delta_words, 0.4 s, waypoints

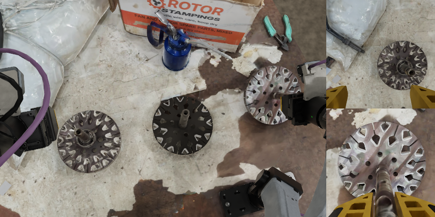R 306 679 225, -16 83 54, 98 6 19, 17. L -244 522 127, -12 91 40, 98 3 21, 59. Camera 801, 0 96 29, 100 0 0

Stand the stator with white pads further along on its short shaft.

R right 1 down 3 tipnear 1 close 4 L right 5 down 3 away 7 cw 1 tipright 2 open 1
